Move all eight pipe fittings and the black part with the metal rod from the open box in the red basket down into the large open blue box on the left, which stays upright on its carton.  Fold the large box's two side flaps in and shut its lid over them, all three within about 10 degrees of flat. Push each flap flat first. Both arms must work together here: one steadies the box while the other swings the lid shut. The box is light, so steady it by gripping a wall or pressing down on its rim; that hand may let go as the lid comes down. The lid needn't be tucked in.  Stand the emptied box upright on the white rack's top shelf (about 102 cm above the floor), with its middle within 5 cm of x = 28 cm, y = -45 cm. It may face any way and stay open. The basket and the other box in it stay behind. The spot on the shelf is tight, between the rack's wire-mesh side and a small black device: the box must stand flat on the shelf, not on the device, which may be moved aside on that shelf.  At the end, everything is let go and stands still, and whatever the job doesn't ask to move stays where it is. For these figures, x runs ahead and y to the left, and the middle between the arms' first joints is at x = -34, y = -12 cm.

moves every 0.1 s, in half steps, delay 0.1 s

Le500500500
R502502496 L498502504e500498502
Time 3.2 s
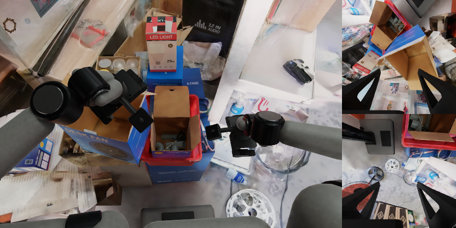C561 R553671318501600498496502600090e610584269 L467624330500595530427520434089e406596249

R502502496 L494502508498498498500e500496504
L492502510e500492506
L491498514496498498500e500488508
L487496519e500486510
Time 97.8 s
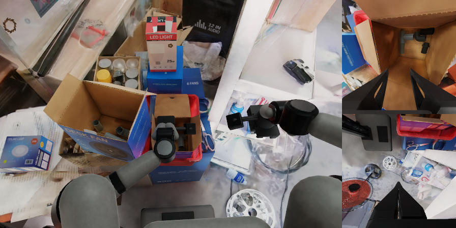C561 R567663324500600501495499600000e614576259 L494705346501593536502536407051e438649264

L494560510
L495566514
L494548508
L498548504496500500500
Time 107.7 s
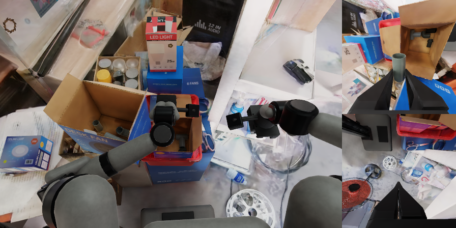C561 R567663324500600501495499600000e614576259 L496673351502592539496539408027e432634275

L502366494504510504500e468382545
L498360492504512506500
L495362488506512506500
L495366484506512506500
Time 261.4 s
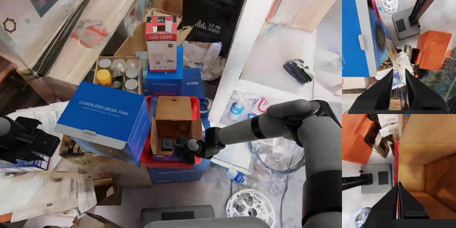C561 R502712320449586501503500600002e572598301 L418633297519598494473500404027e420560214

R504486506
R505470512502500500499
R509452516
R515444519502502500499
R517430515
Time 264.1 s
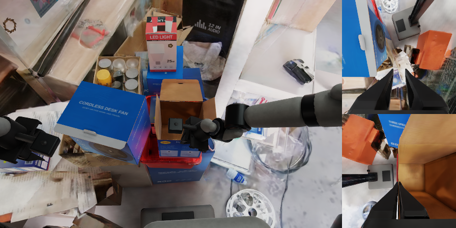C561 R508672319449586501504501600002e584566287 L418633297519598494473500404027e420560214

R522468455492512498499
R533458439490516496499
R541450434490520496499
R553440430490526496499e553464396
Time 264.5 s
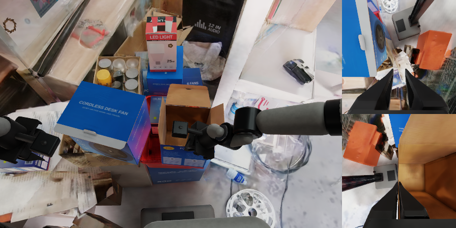C561 R512663309450586499512508599002e589559277 L418633297519598494473500404027e420560214

R563436431488530493499e558472375
R577432444488532493499
R582430454490532496499
R591432480496530494499
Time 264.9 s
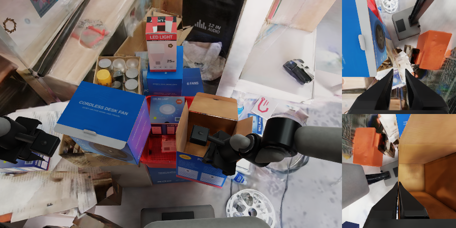C561 R525650296454589501531515594002e599553253 L418633297519598494473500404027e420560214

R594432500500528494499
R595440525502522494499
R596448539502516494499
R594456550504512494499
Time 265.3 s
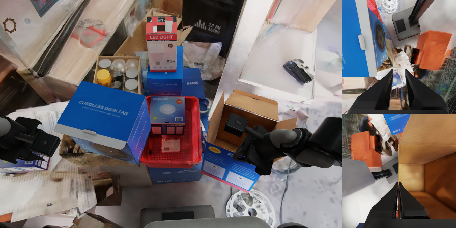C561 R544637296458590506547516587002e602556227 L418633297519598494473500404027e420560214

R587454562508508494499
R583458570510504496499
R579462574512500499499
R570462581514496503499
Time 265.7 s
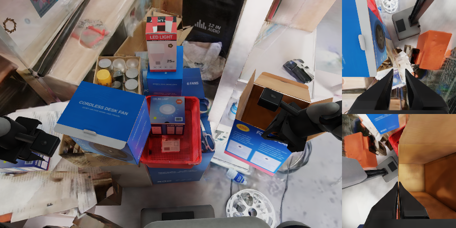C561 R562628309460591513552511584002e602557224 L418633297519598494473500404027e420560214

R568466583514494503499
R560472583514490505499
R556478583514486507499
R542496578508486506499
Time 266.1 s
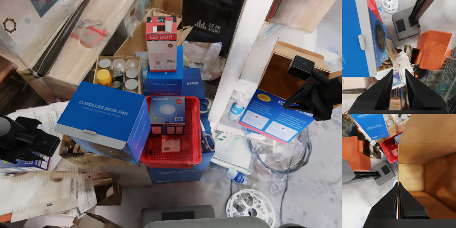C561 R575619327455586522549503587002e602555230 L418633297519598494473500404027e420560214

R533512574504490504499
R517520561500490504499e507504570
R512516553500492502499e507508560
R508520544500494502499
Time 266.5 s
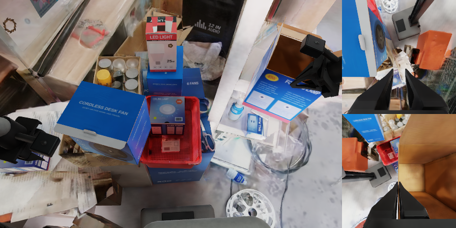C561 R581618341450583523543501590002e603554242 L418633297519598494473500404027e420560214

R506524540
R496522542
R488516543500496502499
R492516544
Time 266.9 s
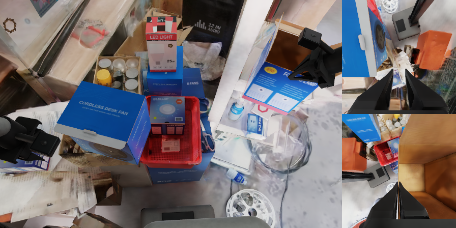C561 R584621350449583523543501590002e603555251 L418633297519598494473500404027e420560214

R496518542
R500518540
R504518542
R508518540
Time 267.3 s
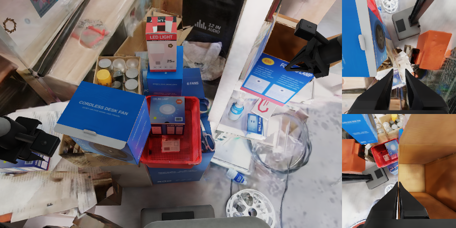C561 R584621359448582523543501590002e601557260 L418633297519598494473500404027e420560214

R510518541
R514520541500498498499
R514520541
R512518539
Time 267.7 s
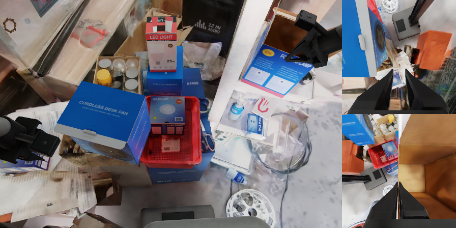C561 R587622367447581524543501590002e600559268 L418633297519598494473500404027e420560214

R510518539
R508516540
R506514540
R500510536498496496499
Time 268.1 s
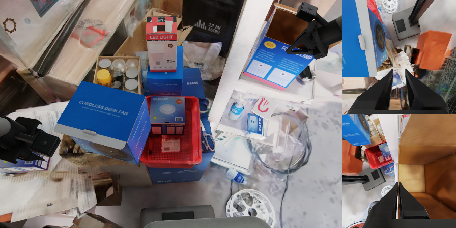C561 R590622376447581524543501590002e597562276 L418633297519598494473500404027e420560214

R496508532498494494499
R489508522498494492499
R483512513498494490499
R482514505498494490499
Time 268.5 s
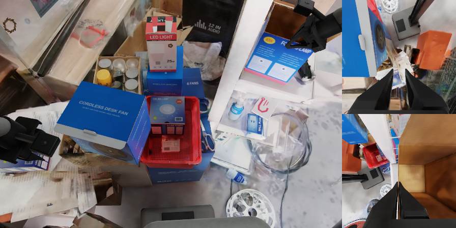C561 R590622381449583523541500591002e593565282 L418633297519598494473500404027e420560214

R486512501498496492499
R494508502498498494499
R498512502
R498510502
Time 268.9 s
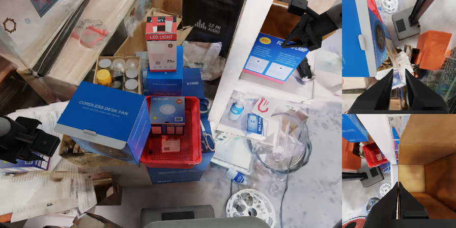C561 R587622382450584521539500592002e592564283 L418633297519598494473500404027e420560214

R500510500
R502510500
R502510500
R500508500
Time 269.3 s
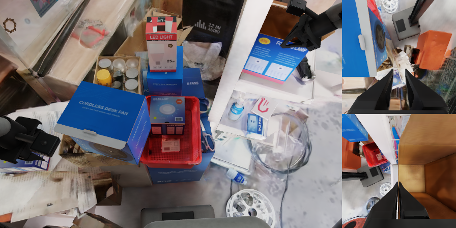C561 R587623382451585521539500592002e592564283 L418633297519598494473500404027e420560214

R500506500
R500506500
R502506500
R502504500
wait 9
R500504498500500500529
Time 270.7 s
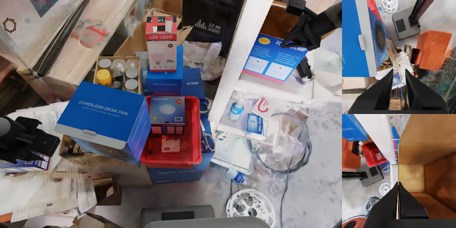C561 R587623382452585521539499592002e592564283 L418633297519598494473500404027e420560214

R500502498500500500529
R498500498500500502521
R496490502
R496490502
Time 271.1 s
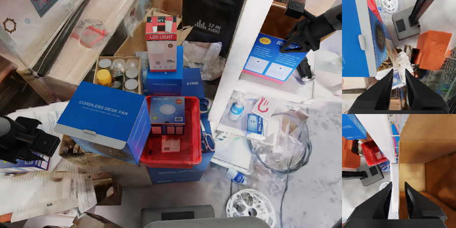C561 R588625381453586521539499592030e592565284 L418633297519598494473500404027e420560214

R496492502
R498494500
R506466498502500500500
R514436497504500498500
R521418473
R526418449
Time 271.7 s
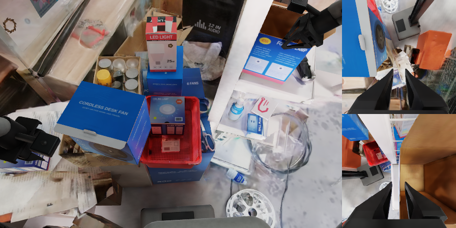C561 R588618381453585521538498592030e592562281 L418633297519598494473500404027e420560214

R515446427
R502472418
R495492436500502502500
R496498454498502502500
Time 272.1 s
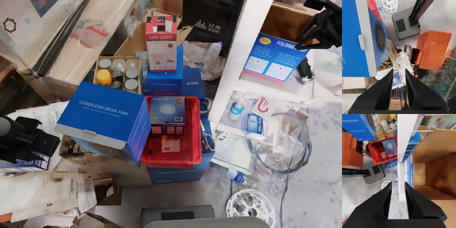C561 R588609367453586521537498593030e596555268 L418633297519598494473500404027e420560214

R499500478
R500500492
hold
R504500500
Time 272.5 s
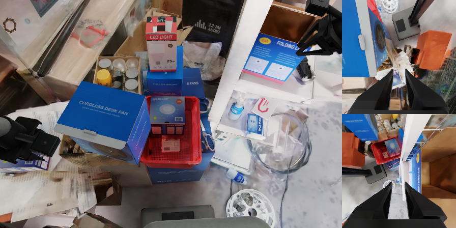C561 R588608363452586520537499593030e598554263 L418633297519598494473500404027e420560214

R504500500
R504500500
R504500500
hold
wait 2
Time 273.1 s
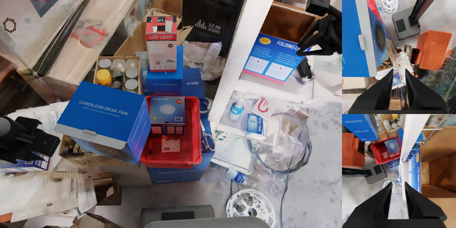C561 R588608363453586520538499593030e598554263 L418633297519598494473500404027e420560214

hold
hold
hold
hold
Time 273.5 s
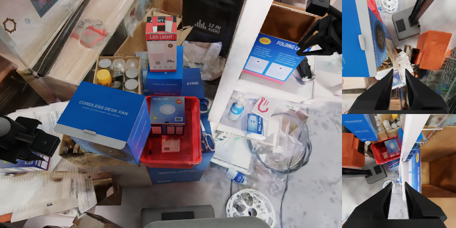C561 R588609363453586520538499593030e598554263 L418633297519598494473500404027e420560214

hold
hold
hold
hold
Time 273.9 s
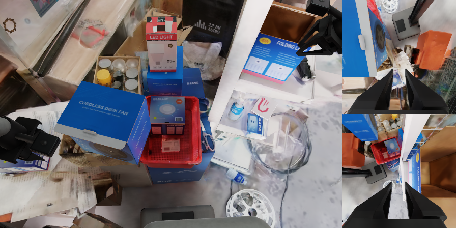C561 R588609363453586520538499593030e598554263 L418633297519598494473500404027e420560214

hold
hold
hold
hold
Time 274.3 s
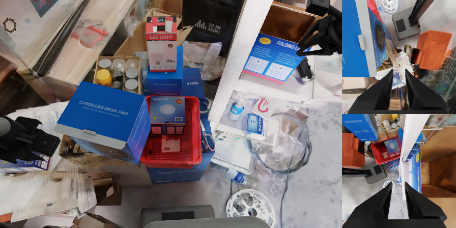C561 R588609363453586520538499593030e598554263 L418633297519598494473500404027e420560214

done
